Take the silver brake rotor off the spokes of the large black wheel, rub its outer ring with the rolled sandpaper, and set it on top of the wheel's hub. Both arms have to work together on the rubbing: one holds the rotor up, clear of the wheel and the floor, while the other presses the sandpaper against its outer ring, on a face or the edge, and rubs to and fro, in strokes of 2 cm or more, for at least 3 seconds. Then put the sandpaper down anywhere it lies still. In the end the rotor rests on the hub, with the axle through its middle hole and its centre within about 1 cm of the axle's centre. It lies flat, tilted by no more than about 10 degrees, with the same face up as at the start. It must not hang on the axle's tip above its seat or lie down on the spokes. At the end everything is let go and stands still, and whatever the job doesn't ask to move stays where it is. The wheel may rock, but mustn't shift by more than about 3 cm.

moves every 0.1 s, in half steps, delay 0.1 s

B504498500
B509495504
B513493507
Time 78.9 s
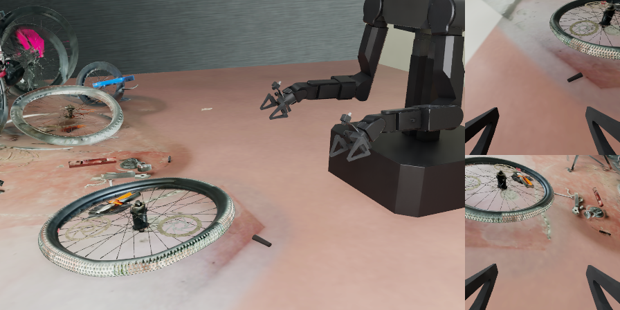C520 R535649786417551478466483592099e642627835 L590652654428555458461518590099e699627696

B516491508
B518490508
B518490508
B519490508
B519490508
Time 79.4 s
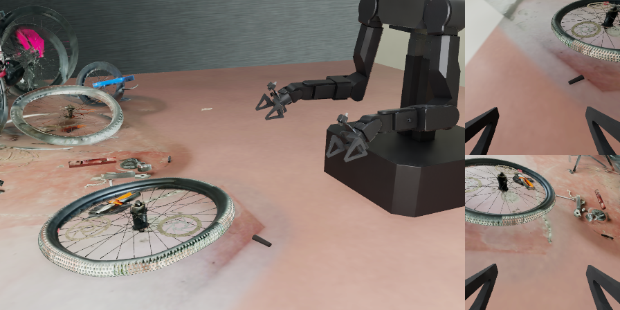C520 R529649784417551477464483592099e636627834 L587652653429555457459518590099e695627696

B519490509
B518490509
B518490509
B518490508
B518490508
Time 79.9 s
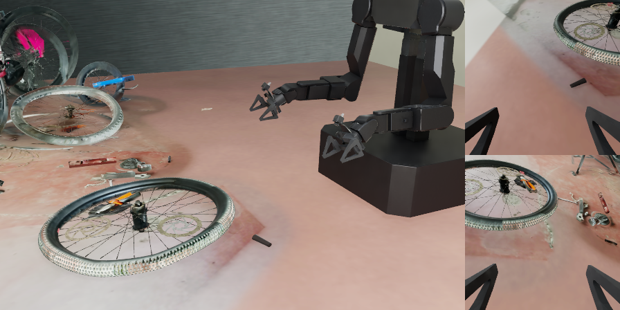C520 R523649781418551475462483591099e628627833 L583652651430555455457518589099e691627697

B518490508
B519490509
B519490509
B519490509
B519490509
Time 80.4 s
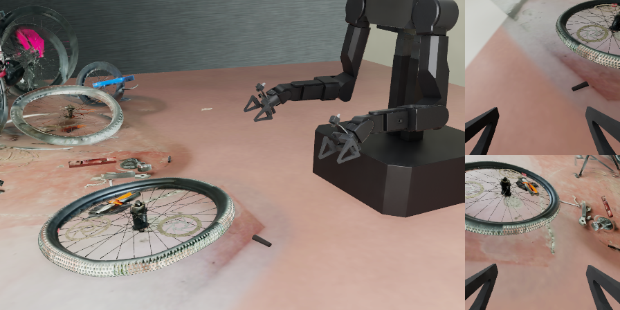C520 R516649777418551473460483590099e621627832 L580652649431555453455518588099e686627697

B518490508
B518490508
B518490508
B518490508
B518490509
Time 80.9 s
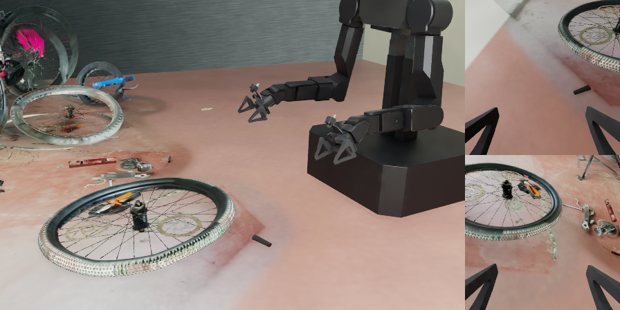C520 R510649774419551472458483589099e614627831 L576652647432555452453518587099e682627697

B518490509
B518490509
B518490508
B519490508
B519490508
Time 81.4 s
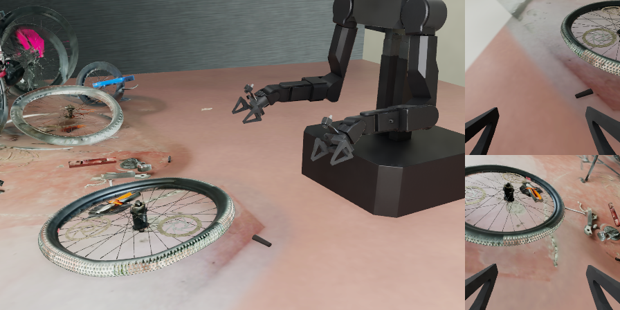C520 R504649770420551470456483588099e606627830 L573652645433555450451518586099e677627697

B519490509
B518490509
B518490509
B518490509
B518490508
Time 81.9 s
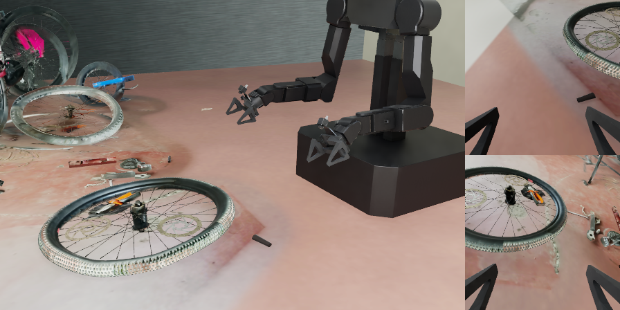C520 R498649766420551468454483587099e599627828 L569652642434555449449518584099e673627697

B518490508
B518490508
B518490508
B519490509
B519490509
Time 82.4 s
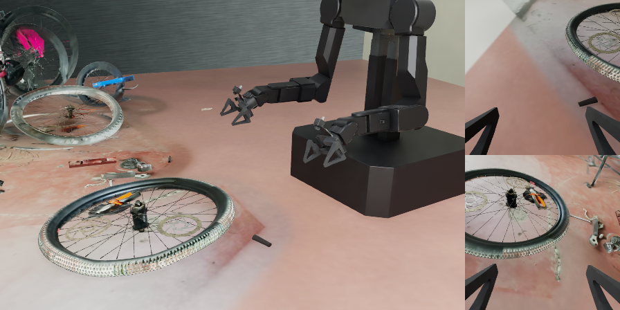C520 R492649762421551466452483586099e591627826 L566652640435555448448518583099e668627697

B519490509
B518490508
B518490508
B518490508
B518490508
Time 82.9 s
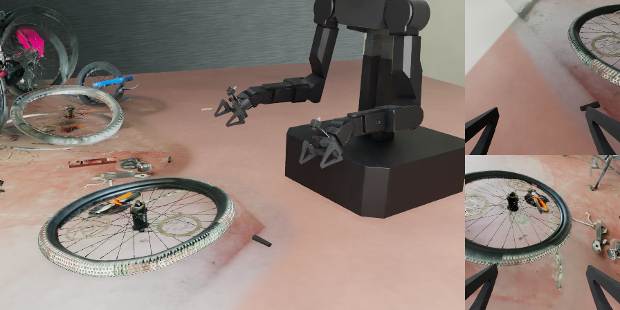C520 R486649758422551465450483585099e584627824 L563652638436555446446518582099e664627697

B518490509
B518490509
B518490508
B518490508
B518490508
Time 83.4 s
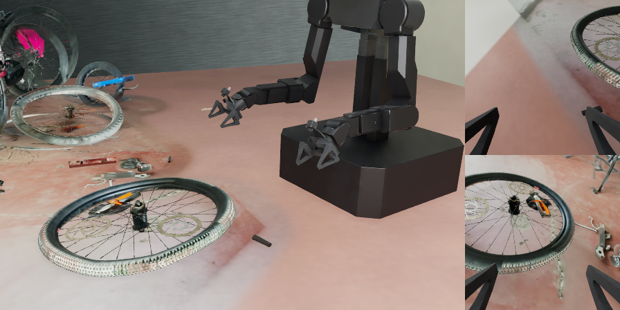C520 R480649754423551463448483584099e577627822 L560652635437555445444518581099e659627697

B518490509
B519490509
B519490509
B519489508
B518489508
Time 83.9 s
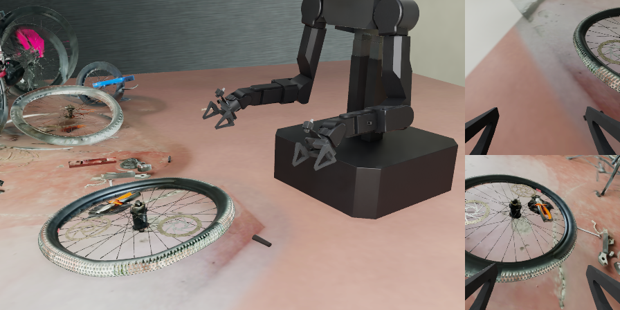C520 R474649750423551461447483583099e569627820 L557652632439555443442518580099e655627696

B518489508
B518490508
B518490509
B518490509
B518490509
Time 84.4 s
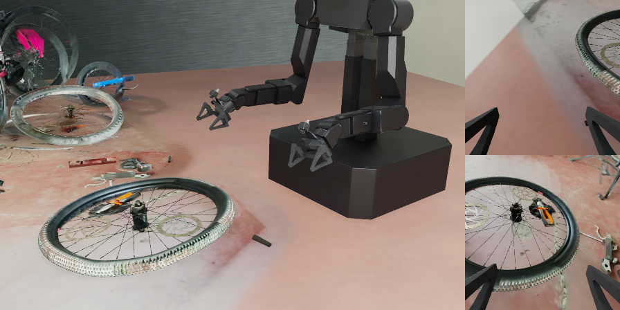C520 R469649745424551459445483582099e562627818 L553652630440555442440518578099e650627696

B518490508
B518490508
B518490508
B518490508
B518490509
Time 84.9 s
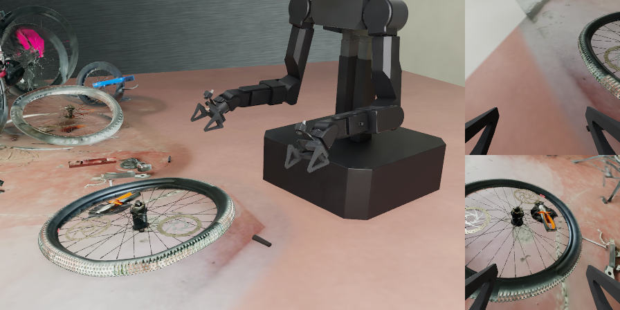C520 R463649741425551458443483580099e555627815 L550652627441555441439518577099e646627695

B518490509
B518490509
B519489508
B519489508
B519489508
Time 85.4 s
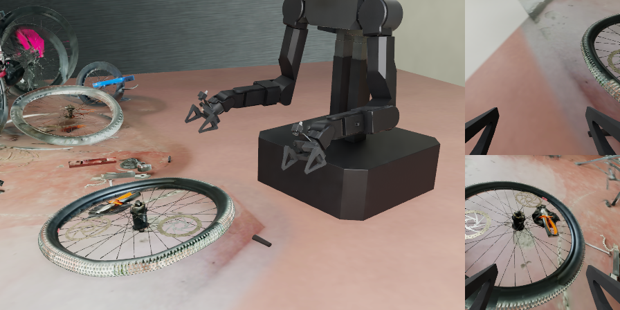C520 R458649736426551456441483579099e548627812 L548652624443555439437518576099e641627695

B518490509
B518490509
B518490509
B518490509
B518490508
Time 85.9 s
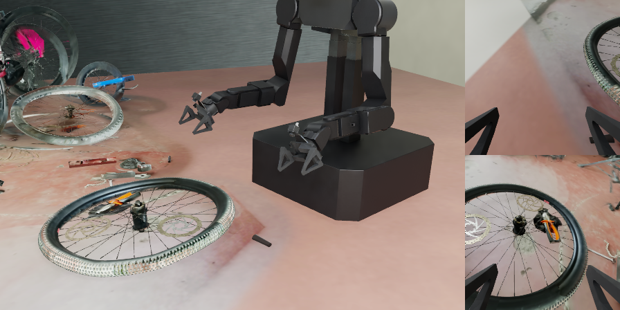C520 R452649731427551455439483578099e541627810 L545652622444555438435518574099e637627694

B518490508
B518490508
B518490509
B518489509
B518489509
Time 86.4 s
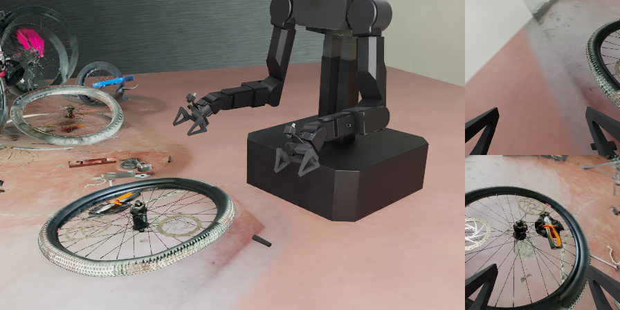C520 R447649726428551453438483577099e534627807 L542652619445555437434518573099e632627693

B518489509
B518490508
B518490508
B518490508
B518490509
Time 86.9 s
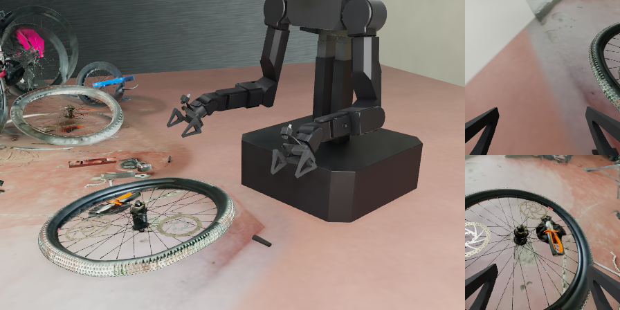C520 R442649721429551451436483575099e527627804 L539652616447555436432518571099e628627692

B518490509
B518490509
B518489508
B518489508
B518489508
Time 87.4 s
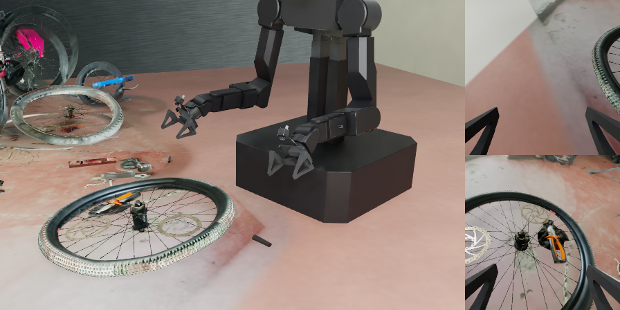C520 R437649716430551450435483574099e520627800 L536652613448555435431518570099e624627691

B518490508
B518490509
B518490509
B518490509
B518490508
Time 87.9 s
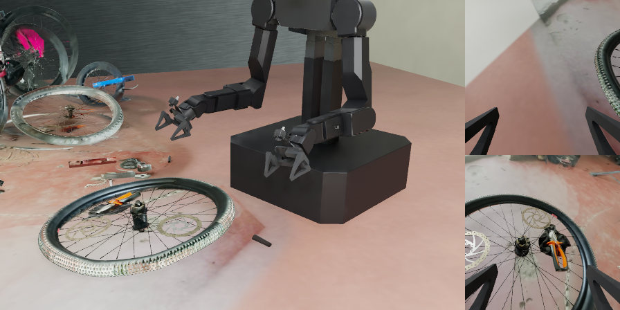C520 R432649711431551448433483572099e513627797 L534652610450555434429518568099e619627690

B518489508
B518489508
B518489508
B518490509
B518490509
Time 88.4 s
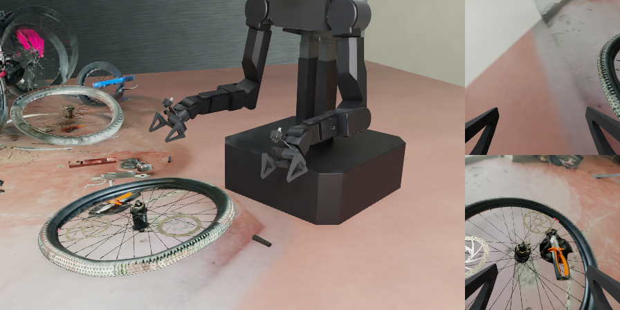C520 R427649706433551447431483571099e507627793 L531652607451555432428518567099e615627689

B518490509
B518490508
B518489508
B518489508
B518489509
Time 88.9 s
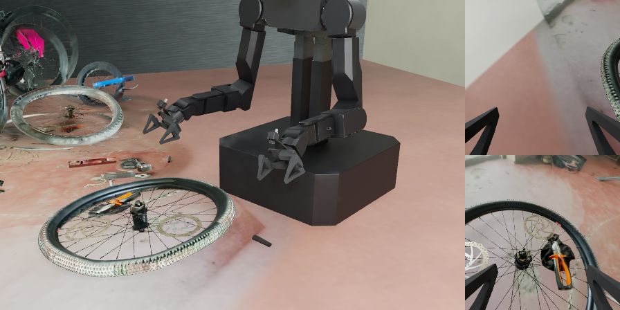C520 R423649700434551445430483569099e500627789 L528652604452555431426518565099e610627687

B518490509
B514492506
B509495504
B505497502
hold
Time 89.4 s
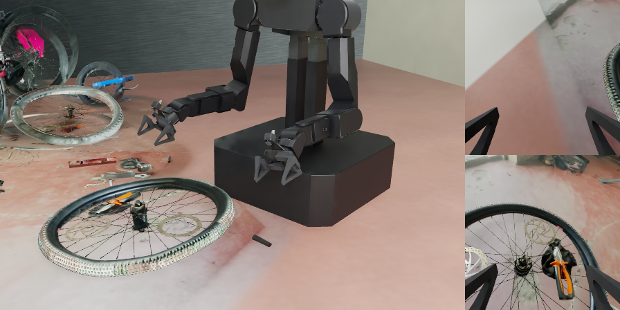C520 R419649696435551444429483568099e495627786 L526652601454555431425518564099e607627686

hold
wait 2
R502504496 L500508500500504497500
R503508494501498499500 L500514500502508496500
R506516489505496493500 L504528499502516490500
R508524482506496492500 L506542497504522486500
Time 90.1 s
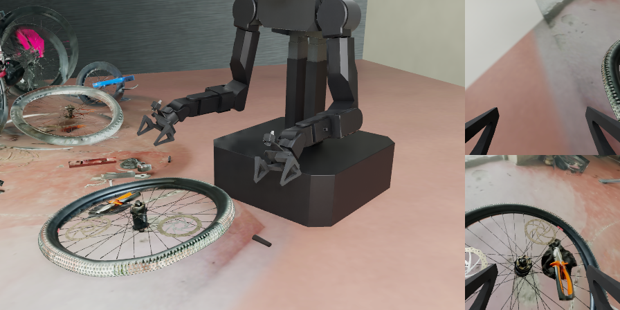C520 R419650695435552444428483568099e494627786 L526653601452556433428518567099e608626685

R509528471506494492490 L507556499505528482492
R510530467506494489490 L506558497505530479492
R516532464508494488490 L506558495504532478492
R518534463508494488500 L506558495505532479500
R518534463508492488492 L507560493505532479493
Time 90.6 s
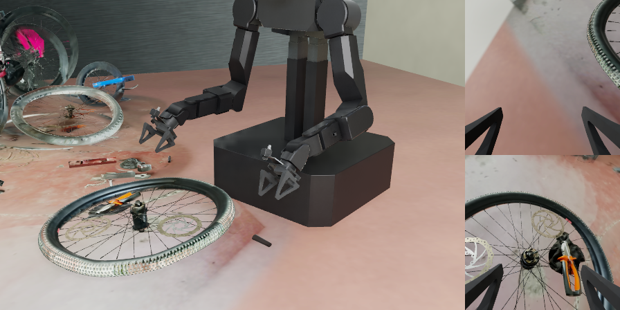C520 R421656691442561446424484564085e492627782 L526666603445567450453525585089e613621674

R516534464508494488495 L507560493505532479495
R515532465508494488492 L510562493505532476493
R518534463506494486495 L513564494505532476500
R515532463505494488492 L515562492504530478493
R516534464508492488495 L516564491504530475500
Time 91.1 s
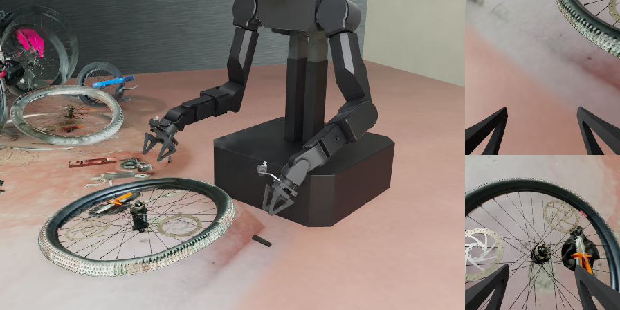C520 R424663684451569447420488559072e489626775 L526679603444577471485526596078e610614660

R517534466508492488492 L516564494505532476494
R516534467508494488495 L516562491505530476500
R517534466508494488492 L520564493504530475493
R519534464508494488495 L519564497505530476495
R519534464508494488492 L511566503507530475493
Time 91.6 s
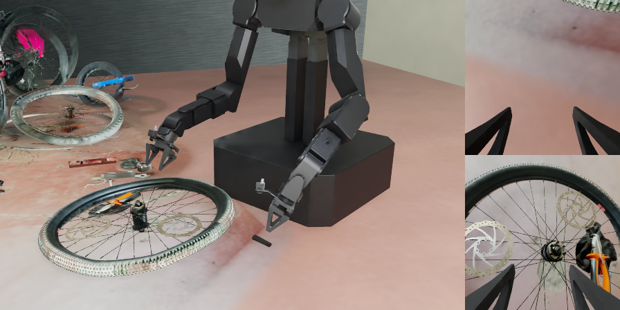C520 R427671677460577450416491554059e486624769 L528693602452587489520523595068e597605646

R519504464506494486495 L508538506507530475496
R513522475505496490500 L512544505507514481500
R506496471502494496494 L516522494502516485495e407472489
R507508481502496496494 L516530497501514489495e421486493
R505514485 L505528503503500489500
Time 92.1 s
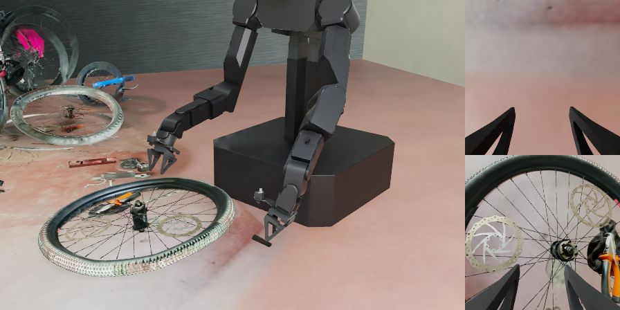C520 R430673672468582453414495550048e483623763 L530700602465594501546516588060e577597640

R506522492 L491522514510488505500e497520497
R505524493 L504526502e512526495
R505528493 L505528493
R510500481503496495500 L514516498501518489500
R510498481503496495500 L510516502502514490500
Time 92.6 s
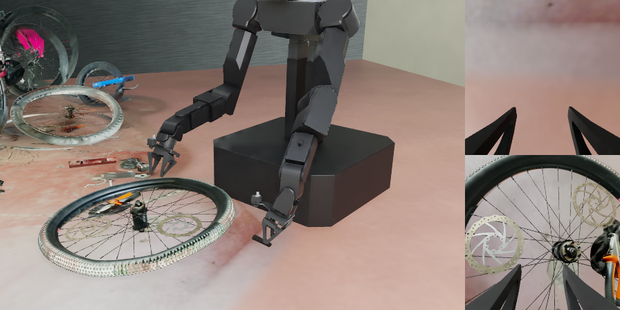C520 R431676672470584455413496549046e483626762 L529702603466594504545512589058e571598640

R497494473494498503500 L500518492497506497500
R498504480494500503500 L493516490
R504514486 L496518490
R504514486 L498520491e510524493
R503512489 L496518490e482510498
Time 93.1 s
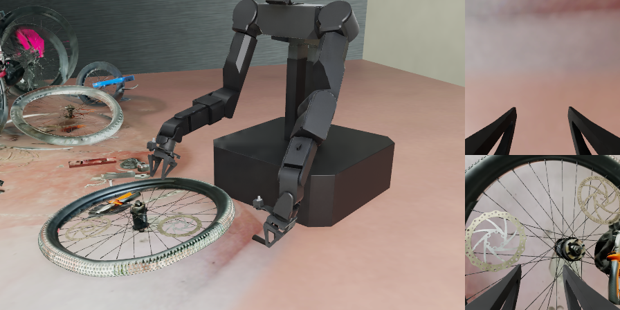C520 R431678671472585456413497549046e482629761 L530706604470595506548510587058e570601640

R507518478500496497495 L505508493499518490500
R508514479500496497495 L510512502502512487500
R505506479 L492516500
R506506489 L495524507
R505504490 L495526507
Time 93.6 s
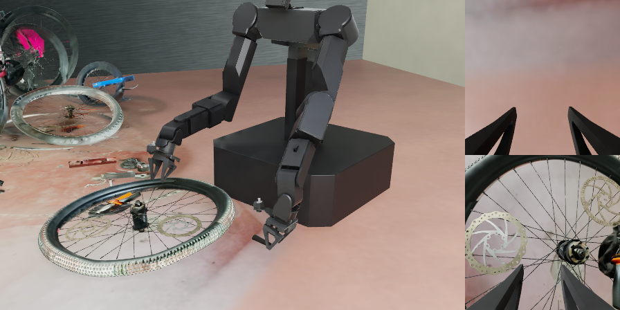C520 R431680670473585456412497548041e482632759 L531707602474596508554508584058e568602638

R505498488 L494528508
R508506476499496496500 L497510508503516492500
R507508478 L497510508503516492500
R504502480 L485512498497508500500
R503504489 L483518502
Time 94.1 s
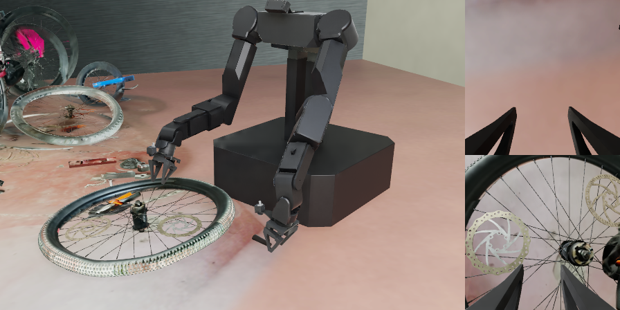C520 R432681668475586456412498547041e481636758 L532709602477597510559506580058e567604638

R506504492 L498524510e501524499
R503502489 L504526502e513528496
R502498487 L500524497
R507510481497498497500 L507524510502512493493
R507508481 L505524512502510493493e480518505
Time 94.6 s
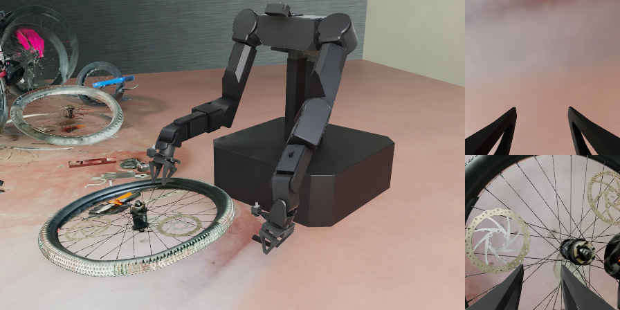C520 R432682668476587457412499547041e481638758 L530711603477597511561506579057e566607638

R502502482 L500526503499506496500e483520505
R502502487 L502526509
R505510479500496497500 L498516513502512493500
R505504479 L501516510502510493500e483514505
R502498482 L493518507
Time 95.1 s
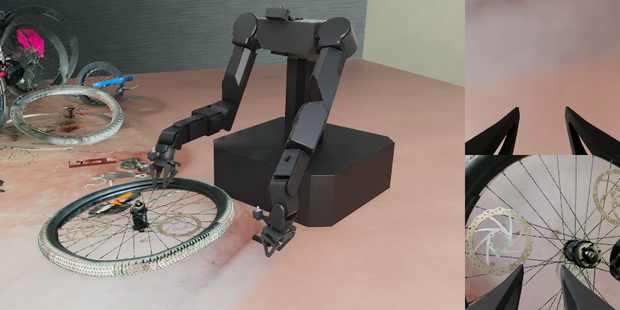C520 R433684666478588457411500546041e481641757 L531715605483598513567502575051e565610639

R503502489 L493518501
R505512485499498499494 L501522528500504497500
R507516478499498499494 L501526558500510494500
R507516478 L490518579503512506500e606556510
R509518481 L483508588504506507500e585550520
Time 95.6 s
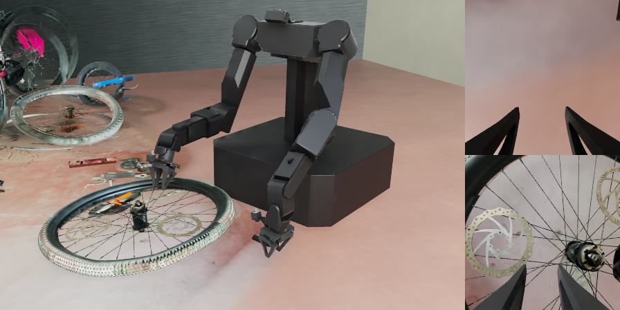C520 R433686665479588458411501545035e480643755 L532719611488598513568498573051e573617639

R508518488 L484498566500510506500
R506518489 L482496567501502507500
R505516488 L492498572
R505514488 L495502572503502506500
R506516486 L495500569503502506500
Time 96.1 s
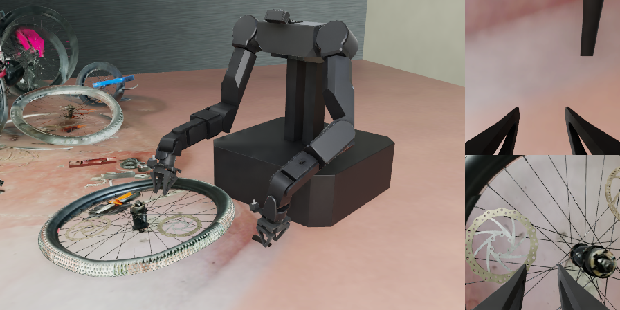C520 R434690663481588457411502545035e480642753 L531719629488598514570499571051e589627645

R505516488 L495498569
R505516488e491490490 L495500566
R505518488e491490490 L495504563
R503518489 L490504552
R499520493 L485502549
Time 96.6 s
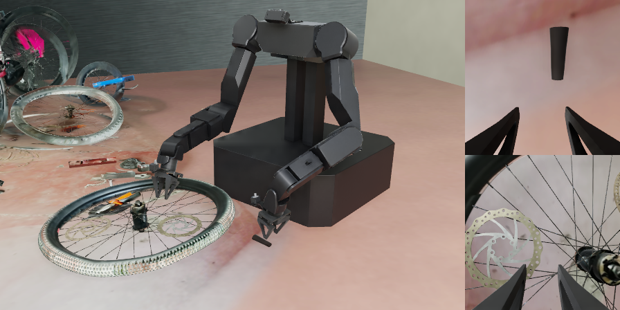C520 R436694661480588457410502544035e479642752 L532720642488598513571499571051e598635654

R499516493 L488504543
R499510496 L491504529
R502512493 L493506522
R502514490 L492508521
R505518490 L493510525
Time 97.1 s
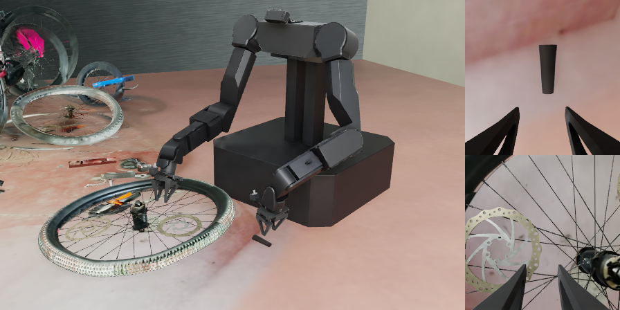C520 R435697661480588457411502545035e479641751 L531720648487598514571499570051e599638657

R505516488 L493510528
R506510489 L496508520
R506510489 L494508514
R505512488 L494510511
R503512489 L495510512
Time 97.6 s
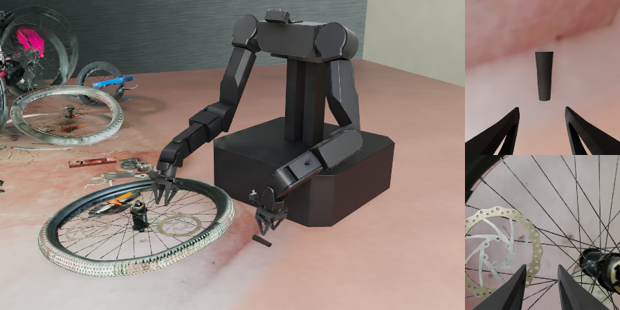C520 R435700660481588457411502545035e478640750 L530721651487598514571500570051e599639659

R503506492 L498508510
R502502493 L501508507
R502500493 L501508507
R502500493 L501508507
R502500493 L503508506
